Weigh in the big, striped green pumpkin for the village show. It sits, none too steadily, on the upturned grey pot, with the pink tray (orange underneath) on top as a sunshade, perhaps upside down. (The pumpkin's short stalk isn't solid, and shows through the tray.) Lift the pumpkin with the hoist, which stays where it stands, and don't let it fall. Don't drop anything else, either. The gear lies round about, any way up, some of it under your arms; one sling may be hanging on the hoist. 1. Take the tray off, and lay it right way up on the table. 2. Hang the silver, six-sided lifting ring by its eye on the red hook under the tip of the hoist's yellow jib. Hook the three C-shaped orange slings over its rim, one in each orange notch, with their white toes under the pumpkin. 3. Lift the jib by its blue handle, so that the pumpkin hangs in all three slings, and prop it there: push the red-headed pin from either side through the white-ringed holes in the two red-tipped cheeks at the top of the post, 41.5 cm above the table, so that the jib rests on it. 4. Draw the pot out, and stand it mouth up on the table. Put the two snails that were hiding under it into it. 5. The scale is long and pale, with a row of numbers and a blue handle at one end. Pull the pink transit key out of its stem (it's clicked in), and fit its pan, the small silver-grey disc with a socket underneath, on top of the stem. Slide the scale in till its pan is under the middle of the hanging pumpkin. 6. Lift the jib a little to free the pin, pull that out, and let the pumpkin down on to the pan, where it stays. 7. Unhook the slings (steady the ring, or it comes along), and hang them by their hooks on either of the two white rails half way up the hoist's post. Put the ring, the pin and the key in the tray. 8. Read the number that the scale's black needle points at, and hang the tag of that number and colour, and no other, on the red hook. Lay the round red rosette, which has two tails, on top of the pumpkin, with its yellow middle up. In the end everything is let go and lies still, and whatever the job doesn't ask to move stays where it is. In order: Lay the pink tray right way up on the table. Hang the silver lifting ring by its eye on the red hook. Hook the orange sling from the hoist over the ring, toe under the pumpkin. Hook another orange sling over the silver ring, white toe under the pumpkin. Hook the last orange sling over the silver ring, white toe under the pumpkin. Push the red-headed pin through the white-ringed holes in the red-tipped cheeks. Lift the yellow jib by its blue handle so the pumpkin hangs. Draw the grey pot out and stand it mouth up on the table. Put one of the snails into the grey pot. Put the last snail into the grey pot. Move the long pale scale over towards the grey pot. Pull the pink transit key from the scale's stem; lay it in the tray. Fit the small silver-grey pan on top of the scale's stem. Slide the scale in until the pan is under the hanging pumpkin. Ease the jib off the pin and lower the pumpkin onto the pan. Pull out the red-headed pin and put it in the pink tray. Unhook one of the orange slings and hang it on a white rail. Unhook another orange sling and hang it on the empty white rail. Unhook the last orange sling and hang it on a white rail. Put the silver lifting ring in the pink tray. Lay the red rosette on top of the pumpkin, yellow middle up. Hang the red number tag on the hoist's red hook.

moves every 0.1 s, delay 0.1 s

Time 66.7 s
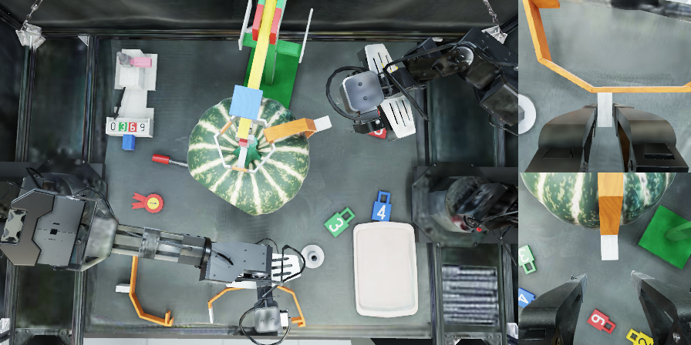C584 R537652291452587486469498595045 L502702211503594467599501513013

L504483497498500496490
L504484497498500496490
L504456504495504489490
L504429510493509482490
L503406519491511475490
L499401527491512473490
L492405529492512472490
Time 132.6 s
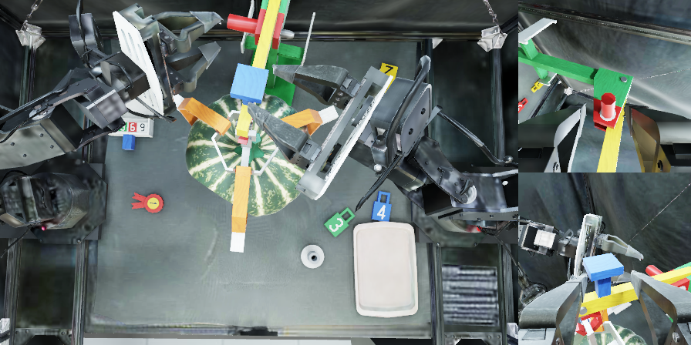C584 R500590284416502554553513584045 L486608309567532567492593464039

R503513490498499497500 L501489490501503498500
R502513490499499497500 L501488490502503497500
R502514491499499497500 L502489491502503497500
R502513491499499497500 L502489491502503497500
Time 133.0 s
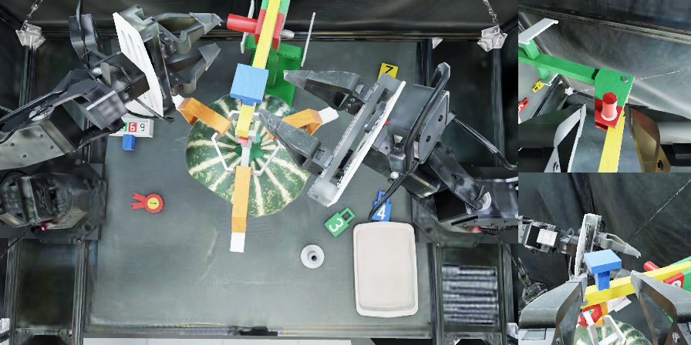C584 R503589282416502554553513584045 L486608309567532567492593464039

R502513491499499497500 L501489491501502498500
R500514493499500496500 L501490492501502498500
R497515494499500496500 L501489491501502497500
R495515495499499497500 L502488491501503497500
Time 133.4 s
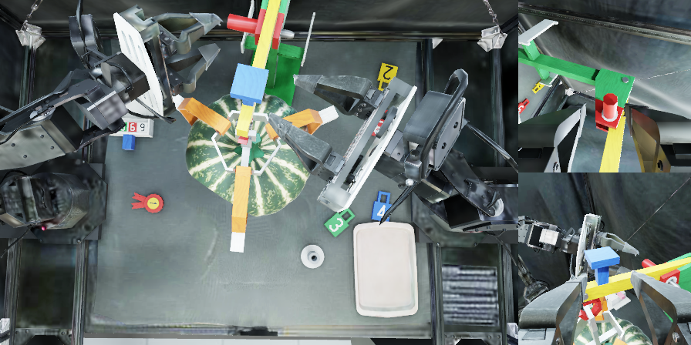C584 R505589280416502554554514583045 L485608309567532567492593464039

R494513495500499497500 L502488491501503497500
R494513496500499497500 L502489491501503498500
R494513496499499497500 L501488491502503498500
R494514496499499497500 L501488492502502498500
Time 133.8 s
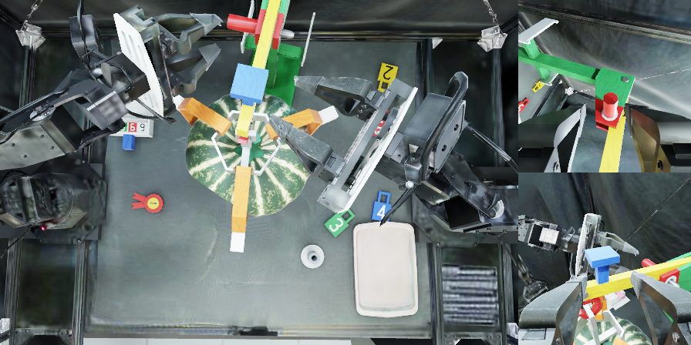C584 R505589280416502554553513583045 L486608309567532567492593464039

R494515496499499497500 L501488492502502497500
R495513496499499497500 L502488491501503497500
R494514496499499497500 L502488491501503497500
R494514496499499497500 L502488491501503497500
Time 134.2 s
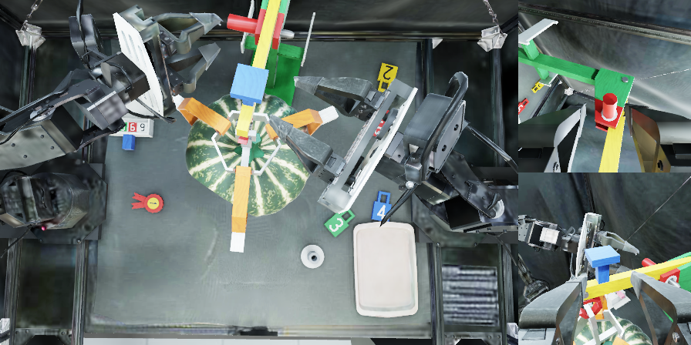C584 R505589280416502554553513584045 L486608309567532567492593464039

R494514496499499497500 L501489491501502498500
R494514496499499497500 L501489492502502498500
R494514497499499497500 L501488492502503498500
R494514497499499497500 L502488491501503497500
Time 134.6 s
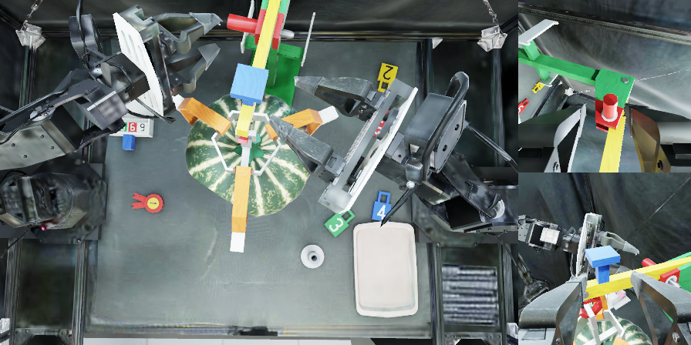C584 R505589280416502553553513584045 L485608309567532567492593464039

R494515496499499497500 L502488491501503497500
R494515497500500496500 L501488491501502497500
R494514497499500497500 L501488492502502497500
R509526503506500493500 L487485498504503497500
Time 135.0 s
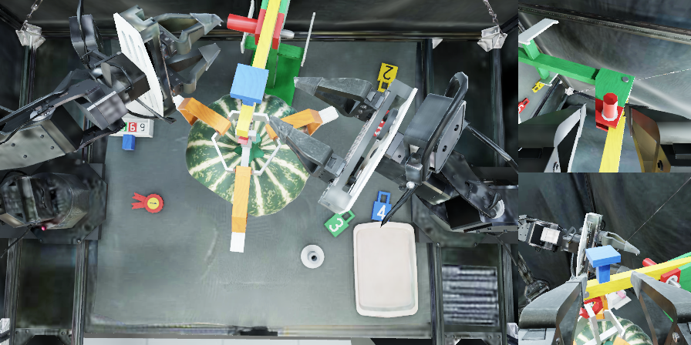C584 R505589280415502553553513584045 L486608309567532567492593464039

R523537509513500489500 L474483504507504498500
R540545520519503486500 L457491518510502501505
R550549528522506485500 L449503527511500504505
R551557533522510483505 L448518533515500509507
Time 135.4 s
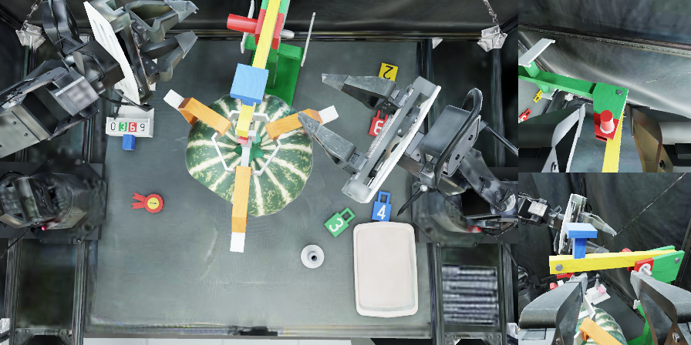C584 R516597284417500556555494583045 L475609315567529568488595472042

R548564536521513481505 L451526534518501512505
R543570537518515479505 L461537532521504517507
R542571539517517479500 L470544530523506521505
R539573539516517478500 L481551523523509524508
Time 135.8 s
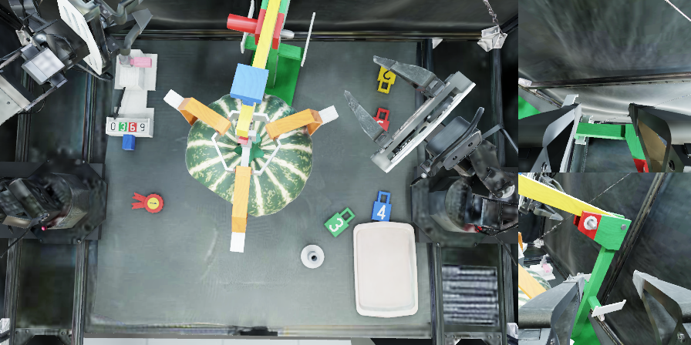C584 R535615297427499568563462568051 L457622330562527574467594493050

R538575539515517477500 L489559519523511526506
R534577536515515477507 L497566509524515528507
R530580533515513477507 L501570502523517528500
R513584521511503479507 L509570489521519523500
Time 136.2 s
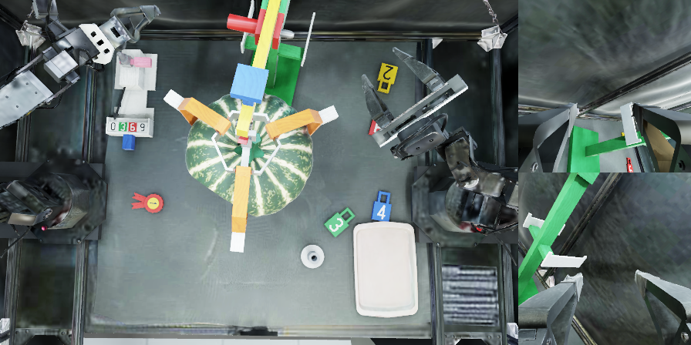C584 R549637310442500581562436544056 L451646337563529572437573526059

R498586509507494481500 L512569481520522522500
R481585493498484487500 L520562467521526519500
R471583481490478492500 L525559458521528517500
R464579469482474497500 L529552447520530512500
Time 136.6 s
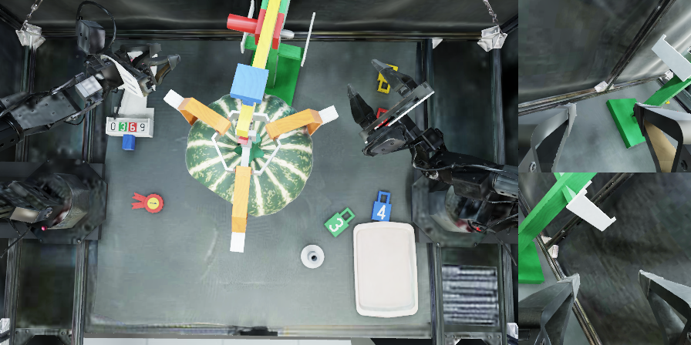C584 R546662314435504576547424545061 L453673330572533561431542559060

R462574462477473500500 L533546438519532509500
R463568454472473503500 L533537432518533504500
R464562449468475505500 L533532428517533501500
R467552444465476507500 L532524425515532497500
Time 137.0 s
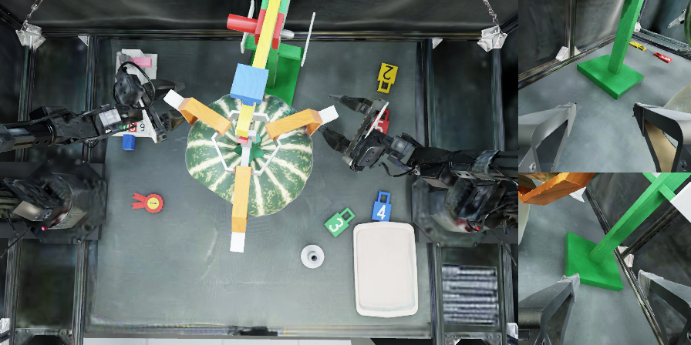C584 R534683303416518552532439572061 L461689313585532541452519585060

R469546441464476507500 L531520422513531495500
R472537442465478507500 L529513426511528492500
R475532445466480506500 L528510430509525491500
R476524461476486503500 L528505451506517493500
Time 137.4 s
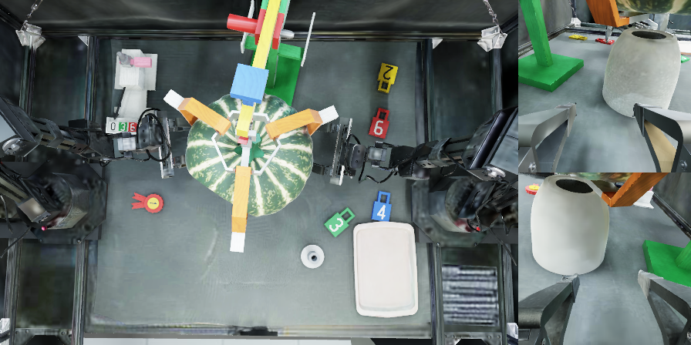C584 R521697285404523518513478597061 L470699289596525512486504599060

R476519475486492501500 L531501469503511494500
R484511489494497499500 L520501489501504497500
R492506496498499499500 L508502498500500499500
R498505499 L502499500
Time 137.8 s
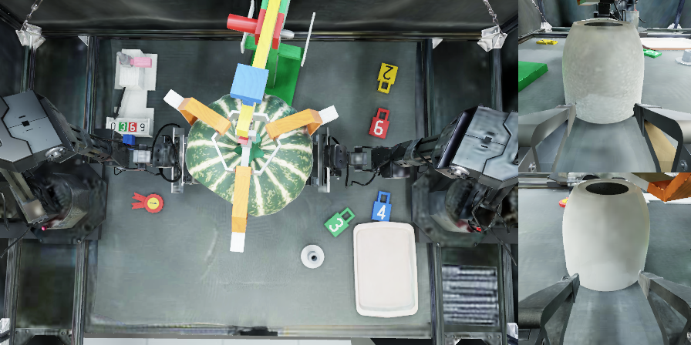C584 R511702276402520501500498600061 L478703277598521499501501600060

R502505499 L503496498
R504506498 L503494498
R505506497 L503494497
R505506498498501498500 L503494497
R505506498498501498500 L503494497
R504505498 L503494497
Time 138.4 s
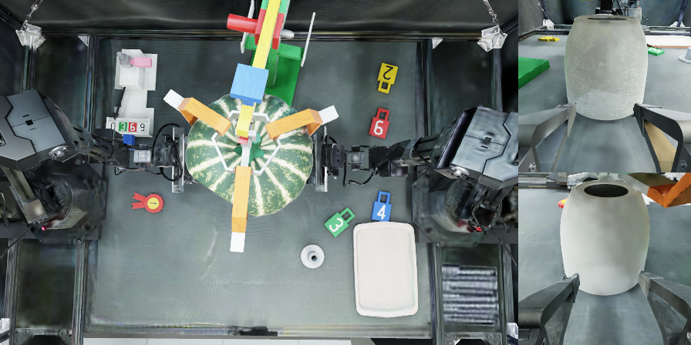C584 R510702277402520501500497600061 L477704277598522500500501600060

R504505498 L504493497
R504505498 L503494497
R504505497 L503494497
R504505497 L503494497
R504504497 L504493497
R505504497 L504493497
R505505497 L504493497
R502507495497500499500 L510491495501502497500
R498508492496499499500 L516488492502503496500
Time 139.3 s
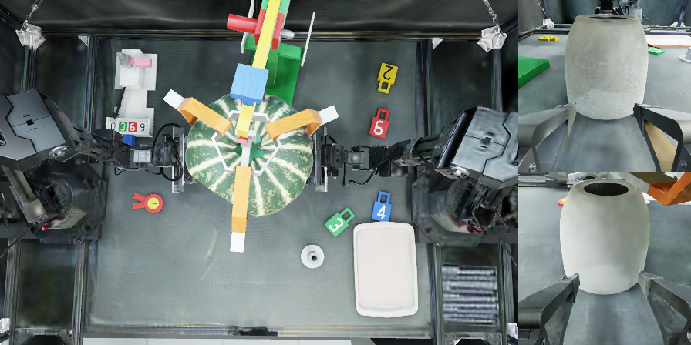C584 R510702277402521501500497600061 L477704277598522500500501600060

R495509492496499498500 L519488492502502496500
R494510493496500498500 L519488491501502496500
R497510486497500497500 L511490485500502496500
R500509480498500497500 L503490479500502497500
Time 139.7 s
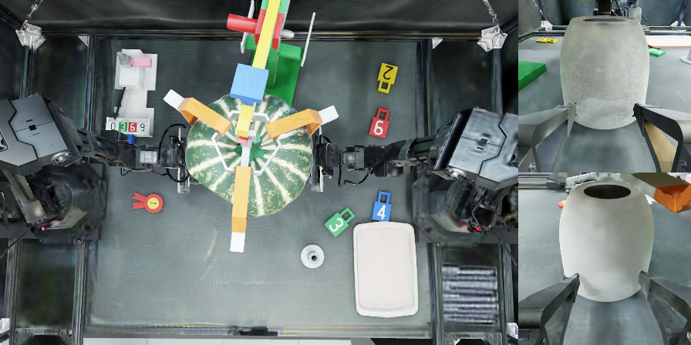C584 R507702276402520500500499600061 L481704277598522500500500600060

R500508471498500498500 L498491469500502497500
R498507464 L496492461500502497500
R497507456 L495492453500503497500
R495506455 L494492452500502497500
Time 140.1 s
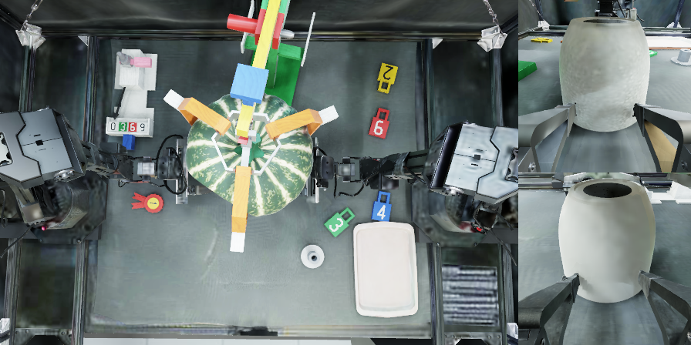C584 R505703270402521501500500600061 L480704271598521500499501600060

R498506466 L497492463501502497500
R498506467 L496492463500502497500
R497506466 L494493460500502497500
R498506470 L495493466499502497500
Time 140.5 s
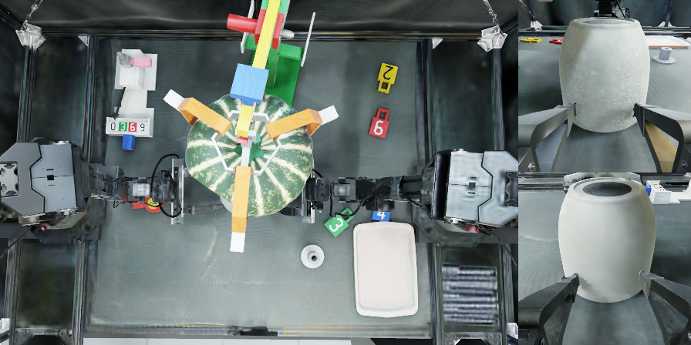C584 R502703257402521500500500600062 L477704258598521500500500600061

R497506468 L494492463499502497500
R495506467 L492493462
R497506472501501499500 L493493467
R497507470 L494492464499502497500
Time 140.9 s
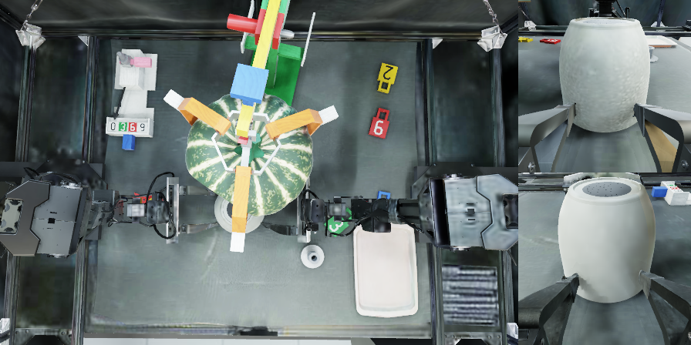C584 R499703246402521499499500600062 L475704247598521500500500600061

R496506470 L494491463498501497500
R498506474 L495491467498501497500
R498507470 L495490462498502497500
R497508469 L494489461497500497500
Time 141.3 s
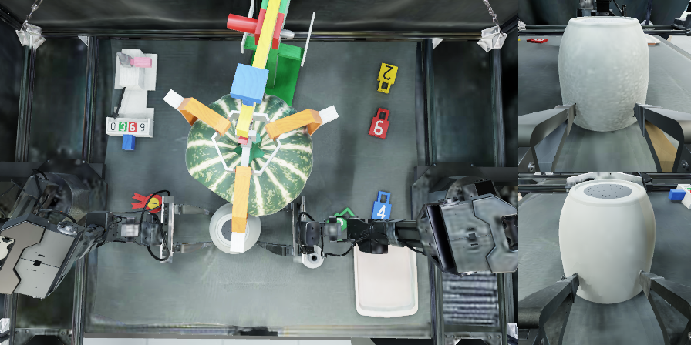C584 R496702236402521500500500600062 L472704237598522499501499600061

R499508474 L496488465497501496500
R499508473 L495489465497502496500
R499508477 L495489469497500497500
R500508482 L496489473497501497500
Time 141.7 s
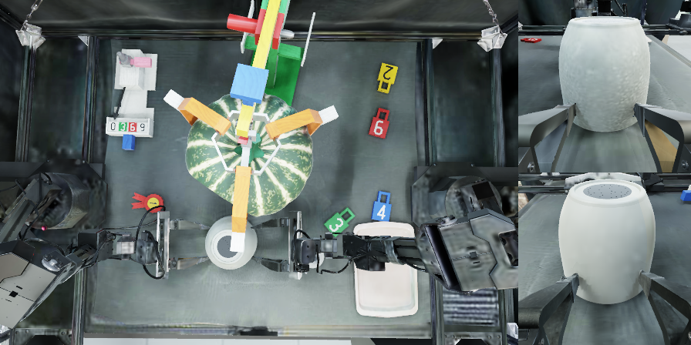C584 R494703227402521500500500600063 L470704228598522500500499600061

R501506484 L497488474497502497500
R501505486 L497487478498501497500
R502505490 L498487481498501497500
R502502492500500500500 L499486482497502496500
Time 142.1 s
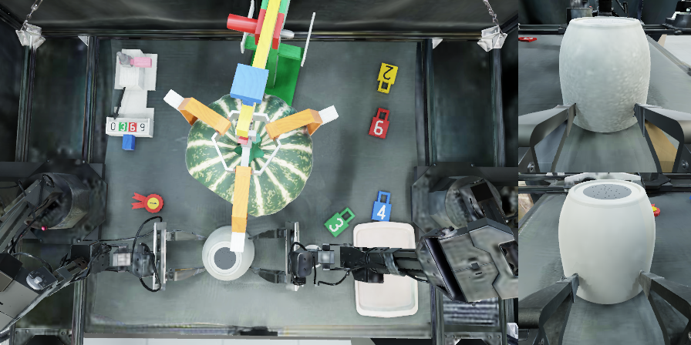C584 R493702222402521500500500600063 L468704223598522500500499600061

R503500495 L499486486497501496500
R502497495 L499485486497502497500
R503498495 L499486487498502497500
R502498498 L500487489498502497500
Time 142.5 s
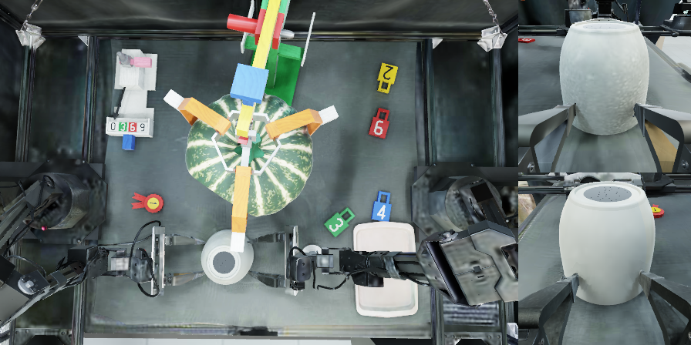C584 R492702220402521500500500600063 L468703220598521500500500600061

R502499501 L500489490498502497500
R502499501 L500491492498501497500
R502499500 L499493495499501498500
R502499501 L499495497
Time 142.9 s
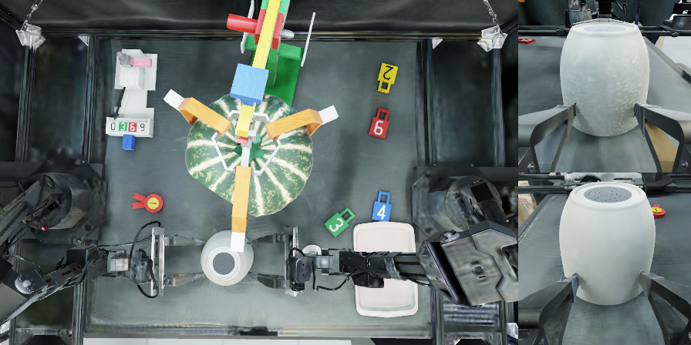C584 R492702219402522500500499600063 L468702220598522500500499600061

R502499501 L499495496
R503499500 L498495496
R502499500 L499495496
R503499500 L499495496
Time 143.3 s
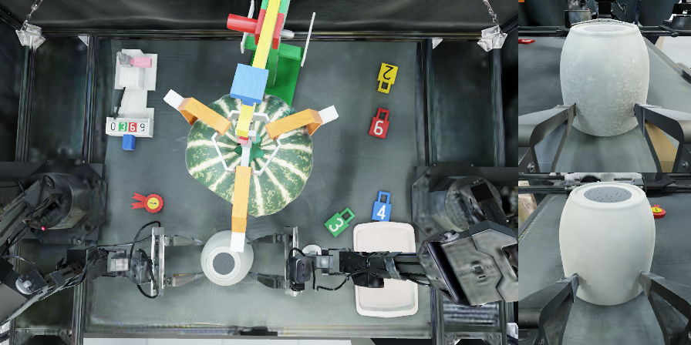C584 R492702219402522500500499600063 L468703220598521500500499600061

R502499501 L499494496
R502499501 L499494496
R502499501 L499494496
R502499500 L499494496
R503499500 L499494496
R502499500 L499494496
R502499501 L499494496
R502499501 L499494496
R502499501 L499494496
R502499501 L499495496
R502499501 L499495496
R503499501 L499494496
R502499501 L499495496
R503500500 L499495496
R503501501 L499494496
R503500500 L499495496
R503500500 L499495496
R503500500 L499495497
R503501501 L499495496
R502501501 L499495497
R503500500 L499495496
R503501500 L499495496
R503501500 L499494496
R502500501 L499495496
R502500501 L499495496
R500499500 L503491494
R498499499500501500500 L508489493498500497500
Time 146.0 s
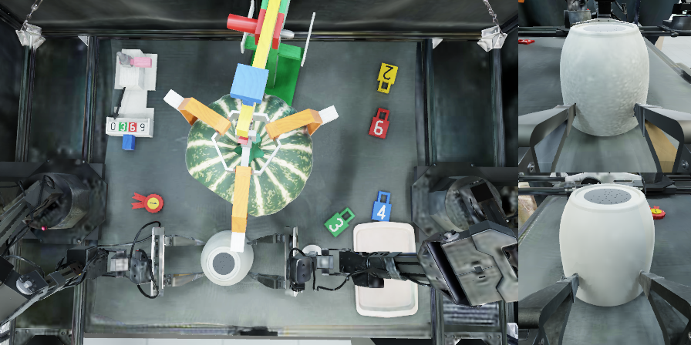C584 R492701219402521500500499600063 L468703220598521500500499600061

R496498501 L510488494497500497500
R494500502500502500500 L511488494497500497500
R494494504 L509484496498500497500
R495490505 L507480497498500497500
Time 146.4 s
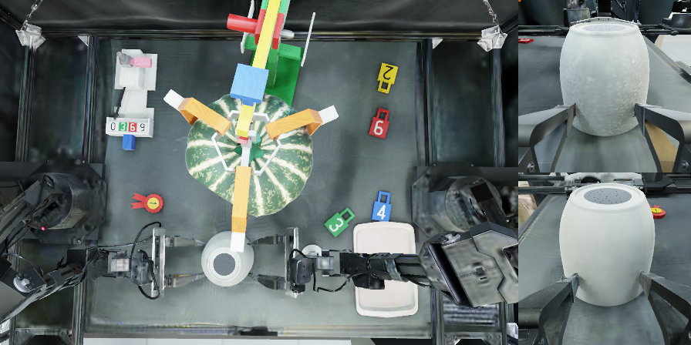C584 R492701218402522500500499600063 L468703219597523500501499600061

R495485504 L507475497498500496500
R495481505 L507472498497500495500
R495479506 L507471499497499495500
R495479507 L507471500498499495500
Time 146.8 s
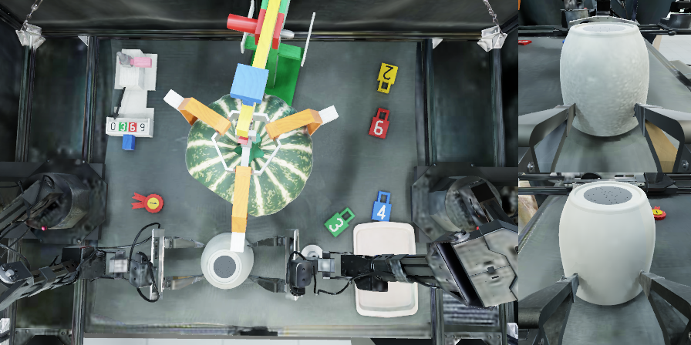C584 R492699218403523500500499600063 L468699219597524498502499600061

R495479507 L507471500498499495500
R495480507 L507471500497499495500
R495480507 L507471500498499496500
R495480508 L507471500498499496500
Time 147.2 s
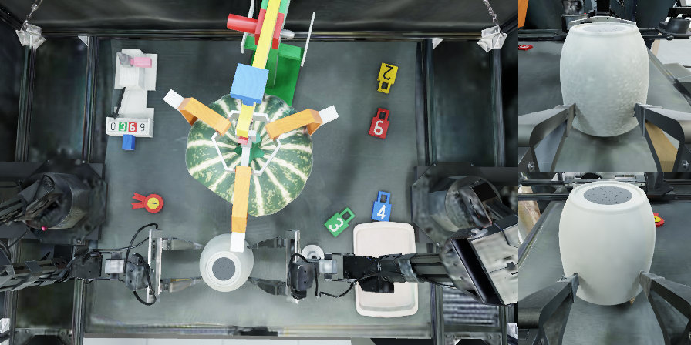C584 R492694218403523500500499600063 L468694219597524498502499600061

R495484506 L507478500498499496500
R494488505500501502500 L506484501498499496500
R494492505 L506487501498498496500
R494492505 L506488501499498496500
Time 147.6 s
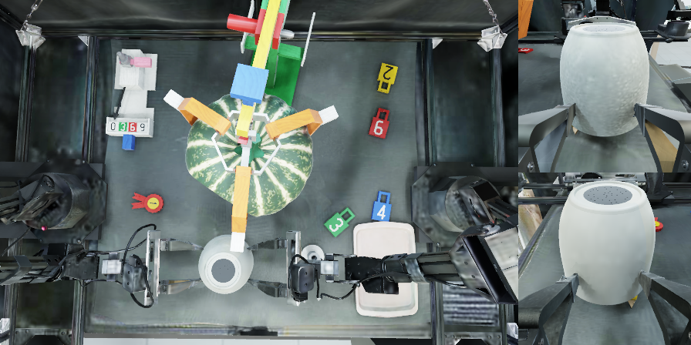C584 R492691217403523500500499600063 L468691218597524498502499600061

R494492505 L506487501498499496500
R494492505 L506487500498499496500
R494492505 L506487500498499496500
R494492505 L506487501498498496500
R494492505 L506488501498498496500
R494492505 L506488500498499496500
R495493506 L506487500498499495500
R494492505 L506487501498498496500
R494492505 L506487501498498496500
R494493505 L506487501498498496500
R494493505 L506487500498499496500
R495493504 L506488500498499496500
R494493505 L506488501498498496500
R495493506 L506488501498498496500
R494492505 L506488501498498496500
R494492505 L506487500498499496500
R495493506 L506488501498499496500
R494493505 L506488501498498496500
R495488507498501502500 L507482501496498496500
R495481508496501502500 L508476500493498496500
